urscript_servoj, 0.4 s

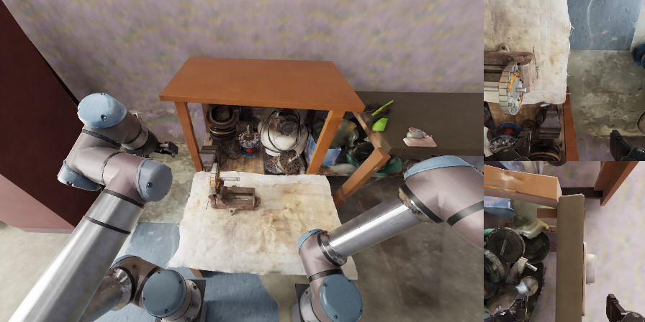R joints 11 -56 77 -1 11 -108, 504 -797 270, 100 -1 -7, 7 0 100, 88. L joints 73 -127 112 -103 -80 -16, 372 330 422, 49 2 -87, -3 100 1, 87. Camera -114 20 895, 70 3 -71, 4 -100 -1
servoj([0.1923, -0.9773, 1.3357, -0.0247, 0.1978, -1.8851]) # right
rq_move(0) # right
servoj([1.2694, -2.2162, 1.9578, -1.7890, -1.4018, -0.2751]) # left
rq_move(0) # left

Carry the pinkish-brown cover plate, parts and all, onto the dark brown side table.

halt
